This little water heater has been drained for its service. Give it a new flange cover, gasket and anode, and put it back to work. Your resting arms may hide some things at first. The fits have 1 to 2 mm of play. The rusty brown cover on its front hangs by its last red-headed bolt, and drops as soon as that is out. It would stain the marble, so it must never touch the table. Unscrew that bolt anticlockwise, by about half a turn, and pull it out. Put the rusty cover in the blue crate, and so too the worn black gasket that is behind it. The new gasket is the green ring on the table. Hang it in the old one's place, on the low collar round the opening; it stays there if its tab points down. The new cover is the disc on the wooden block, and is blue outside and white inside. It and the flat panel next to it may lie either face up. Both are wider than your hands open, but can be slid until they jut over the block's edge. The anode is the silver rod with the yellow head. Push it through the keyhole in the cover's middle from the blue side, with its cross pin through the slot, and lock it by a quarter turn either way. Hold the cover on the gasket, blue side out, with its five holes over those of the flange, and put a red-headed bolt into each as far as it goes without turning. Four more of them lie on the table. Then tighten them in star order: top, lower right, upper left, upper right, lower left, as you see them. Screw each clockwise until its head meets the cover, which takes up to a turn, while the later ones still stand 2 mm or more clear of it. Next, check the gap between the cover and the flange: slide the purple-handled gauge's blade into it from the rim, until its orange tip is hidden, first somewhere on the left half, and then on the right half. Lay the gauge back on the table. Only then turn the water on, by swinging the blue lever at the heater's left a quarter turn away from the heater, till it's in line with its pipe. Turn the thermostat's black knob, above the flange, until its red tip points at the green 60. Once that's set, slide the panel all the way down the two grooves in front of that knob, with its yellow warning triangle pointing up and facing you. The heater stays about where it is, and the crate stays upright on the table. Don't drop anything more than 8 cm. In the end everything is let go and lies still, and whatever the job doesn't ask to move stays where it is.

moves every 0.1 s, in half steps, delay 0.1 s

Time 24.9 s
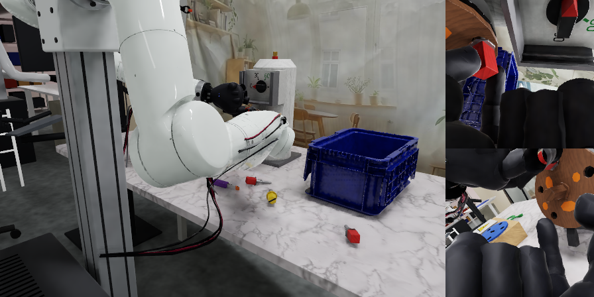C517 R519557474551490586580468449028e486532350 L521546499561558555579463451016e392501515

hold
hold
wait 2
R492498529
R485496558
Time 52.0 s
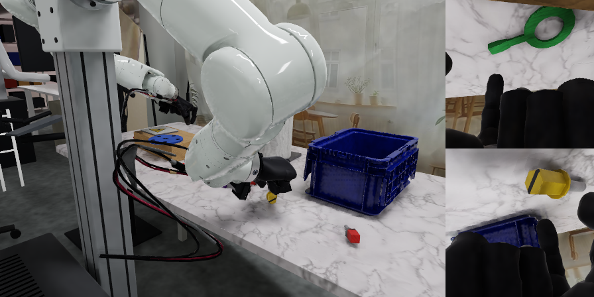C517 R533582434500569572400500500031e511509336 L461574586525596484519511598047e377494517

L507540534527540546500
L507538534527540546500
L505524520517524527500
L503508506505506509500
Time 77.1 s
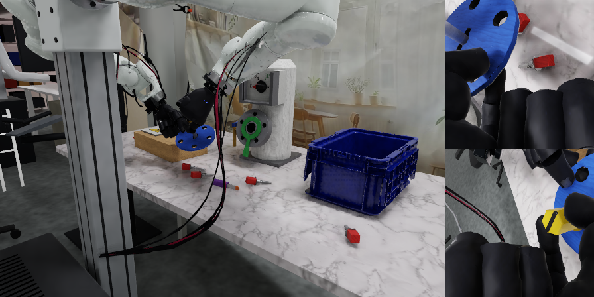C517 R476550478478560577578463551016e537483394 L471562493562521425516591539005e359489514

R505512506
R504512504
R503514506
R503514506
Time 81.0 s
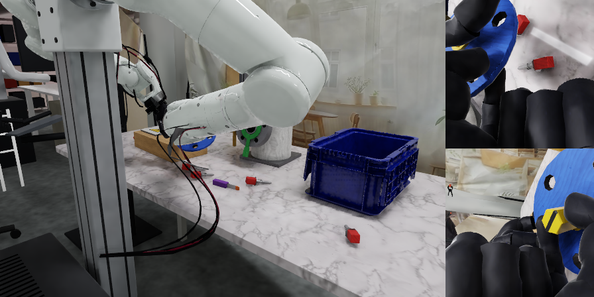C517 R477558482556552564563522426016e524512368 L471562492562521424516591538005e359489514

hold
hold
L501500501500500500524
L501500501500500500524
L500500500500500500515
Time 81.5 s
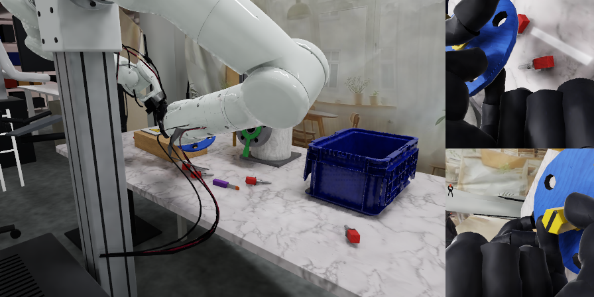C517 R478559482556552564563522426016e524513368 L471562493562521425516591539013e359489514

hold
hold
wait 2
L478494518
L459490538
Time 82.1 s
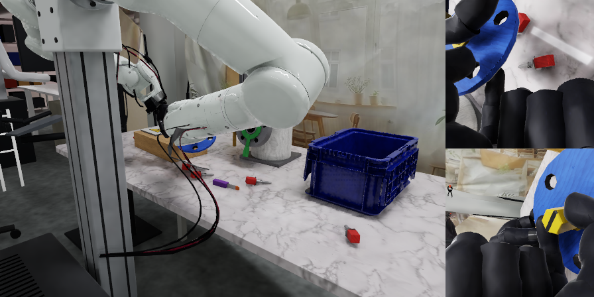C517 R478559482556552564563522426016e524512368 L470562493562521424516591538022e359488513

L452494542509508497500
L454500530517514495500
R504498496495506527490 L456510506529530490500
R510498490490512556490 L459516486540544484500
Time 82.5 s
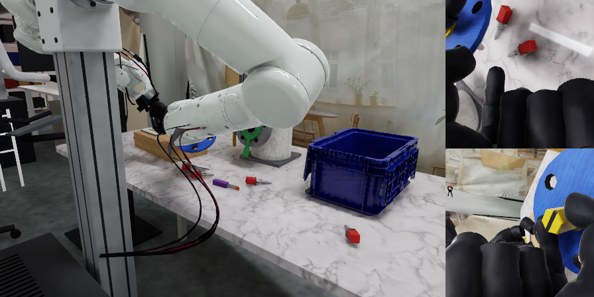C517 R478559482555555563562524425016e524512367 L462561499555527421523586545022e352483511

R517492489491514566490 L458522473544550483500
R517492489492514565490 L457524472544552483500
R517494489492514565490 L454526472547554480500
R517494489492514565490 L454526472550554478500
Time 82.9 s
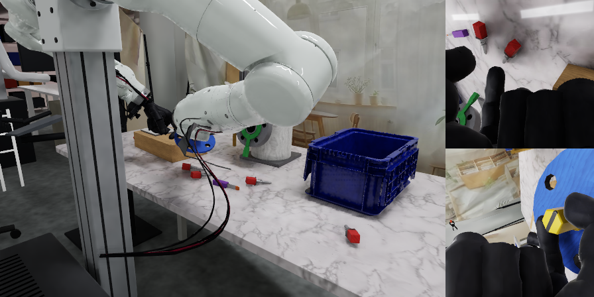C517 R480559480527580553538542418016e525510362 L454565496530549418554562557022e348480509

R519494491491516563490 L460526472545548475500
R520496489491516563490 L468524475539542472500
R520498489491514563490 L478524485534534471500
R522500488489514565490 L483524488527528470500
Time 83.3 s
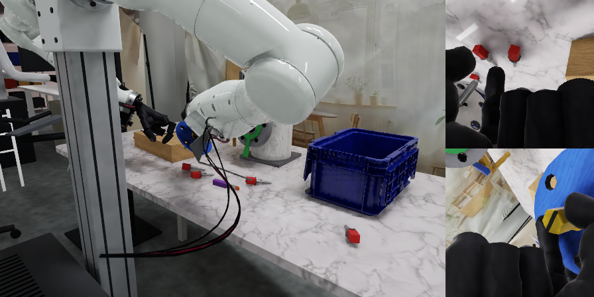C517 R482558477491588546507547412016e524509357 L448569491516571431582529549022e346480508

R520498489488514563490 L493522490524526467500
R519498491487514562490 L500522489522524465500
R517498492487514562490 L505522487528530466500
R516498493484512562490 L506524483534538466500
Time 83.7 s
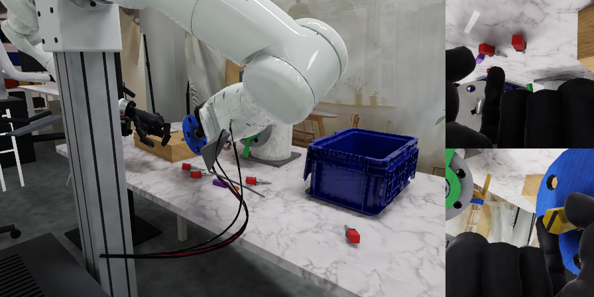C517 R485557475454579541478535409016e524508353 L448572489523578442594498534022e348483508

R514496492481512562490 L511524482542546469500e524540502
R514494495481512562490 L512524481549550471500e524538502
R512494495481510562490 L518518484549548473500
R513494496478508562490 L519516482552546476500
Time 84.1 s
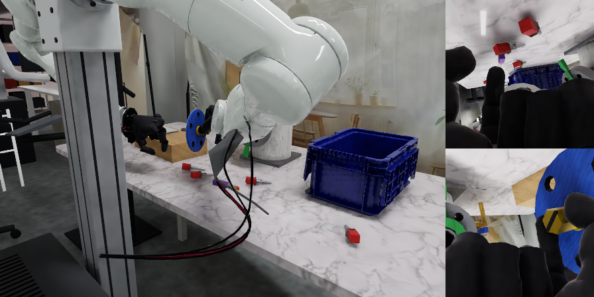C517 R487556474425555537460507408016e523507351 L449576485525589461596471495022e352490509

R511494498475506561490 L526512484552546479500
R510492499475506561490 L529512484550544481500
R507490502474506563490 L536510489552542482500
R507490502472504561490 L537510487551540485500
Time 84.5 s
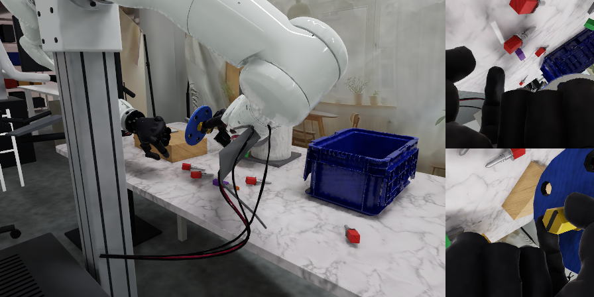C517 R488554473408522534461471412016e523508351 L453580482529595488582469452022e358493511

R506488503472502561490 L544506489553538486500
R507486504472502561490 L549506488553536486500
R508488506472504561490 L550506486554538488500
R511490506472504564490 L550506483554540488500
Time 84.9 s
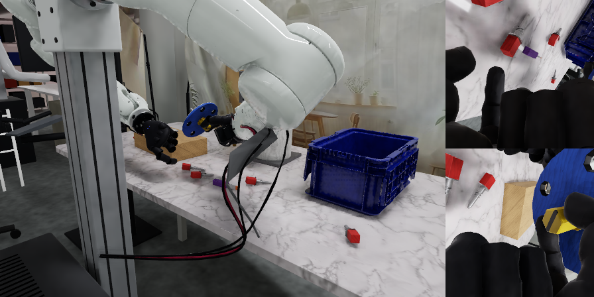C517 R488552474407485535481440423016e522510353 L461583480538591516563488423022e365494514

R511492506474502566490 L533500488531522493500
R511494506474504566490 L514496492509506497500e506508497
R514496506475504564490 Le496508496
R513498505478504564490
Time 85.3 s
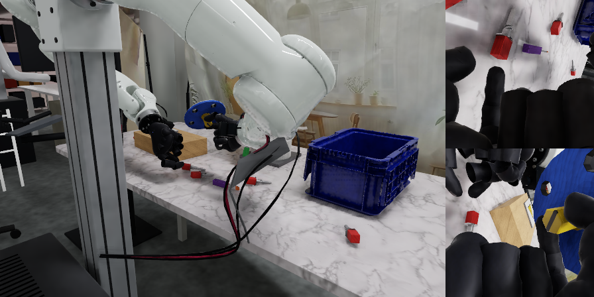C517 R489549475424450543514424436016e520513356 L466583478545585528551501414022e370495515

R517502506481506564490e473532512
R517504506481508564490
R518504508484508565490
R518506508485508563490
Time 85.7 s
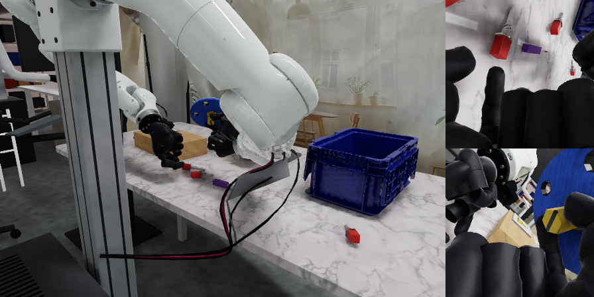C517 R492548476456428554546430445016e516519359 L466583478545585527551501414022e369495515

R521508511487510562490
R522510509488512560490
R524510511491512563490
R524510511491514566490
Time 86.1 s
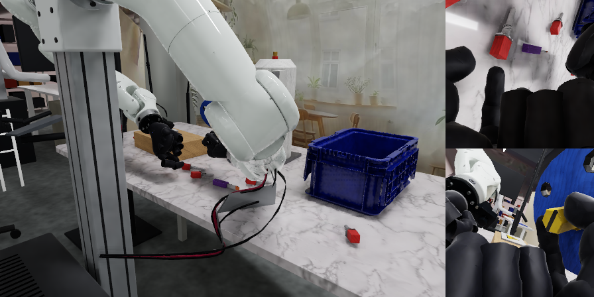C517 R497549479495422562570453446016e510524361 L466583478545585527551501414022e369495515

R525510512489514568490
R525512509488514566490
R525510509489514565490
R522508512491514566490
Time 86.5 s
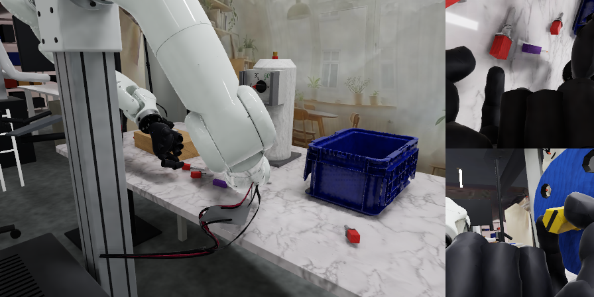C517 R502551481538436566579485441016e502529361 L466583478545585527551501414022e369495515

R521504513492514568490
R521504511491512566490
R523506516494510552490
R525506523497508538490e474514513
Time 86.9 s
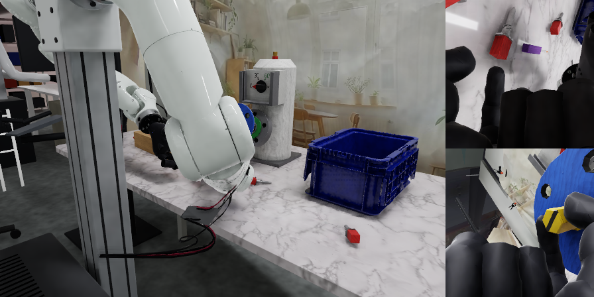C517 R508553484568466565572517433016e495532360 L466583478545585527551501414022e369495515

R529512534499504520490e486512532
R534518537
R541518541
R541516544
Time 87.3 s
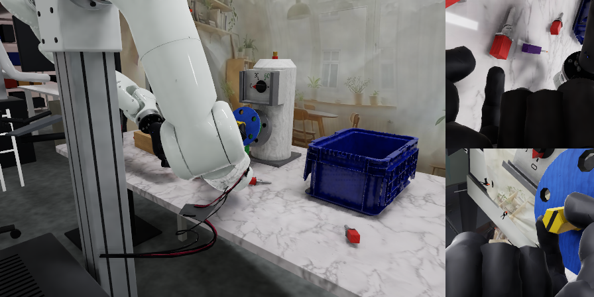C517 R513556491574476563567526431016e493534366 L466583478545585527551501414022e369495515

R526510528
R512504510
R501500501
hold
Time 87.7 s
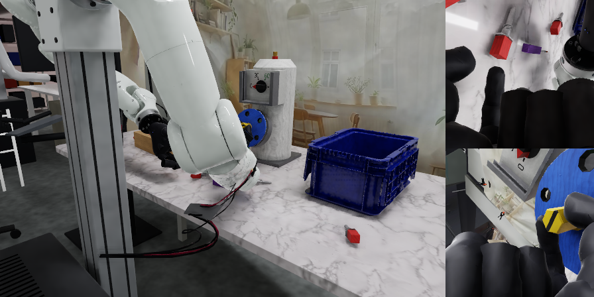C517 R518558495574476563567525431016e494534372 L466583478545585527551501414022e369495515

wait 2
R500498503508504509490
R501500504514506517490
R500504506515508522490
R507504504516508520490
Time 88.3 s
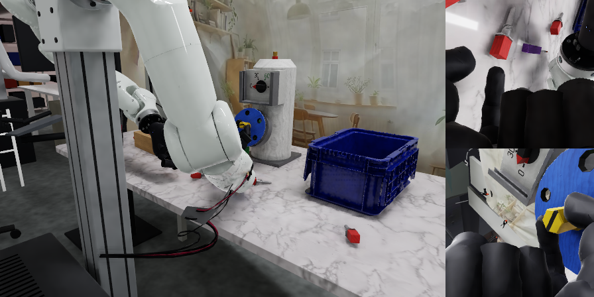C517 R517557496577478559563535431016e492535375 L466583478545585527551501414022e369495515

R505502506518508522490
R507504504516510520490
R504504504511508515490
R500500500500500500490
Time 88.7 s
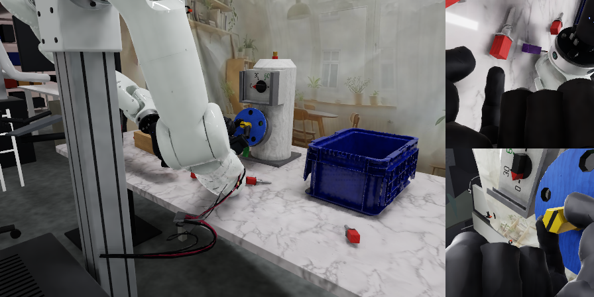C517 R518557496583482554555549432016e488536381 L466583478545585527551501414022e369495515

R500500500500500500490
hold
hold
hold
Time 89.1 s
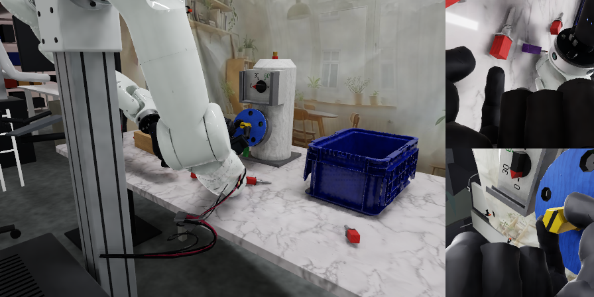C517 R518558496582482554555549432016e488536380 L466583478545585527551501414022e369495515

hold
R500500500488494487490
R500500500477486472490
R502498496473484465490
R499496499473484465490
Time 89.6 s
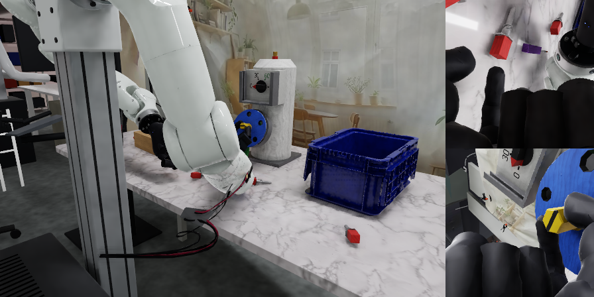C517 R518558496576479561564533431016e493535376 L466583478545585527551501414022e369495515

R499492501474484467490
R499492501474482467490
R499492501473482465490
R501492501473484465490
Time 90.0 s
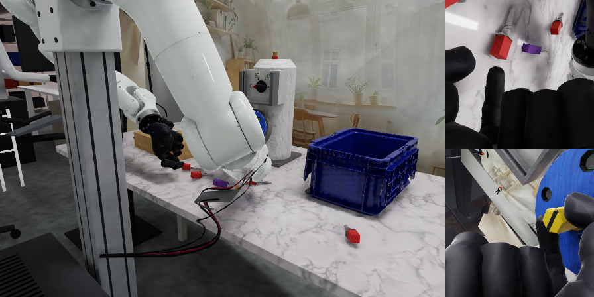C517 R518559496563476574577502436016e502531369 L466583478545585527551501414022e369495515

R499490501474484467490
R499490501474482467490
R499492501473482465490
R500492503473484465490
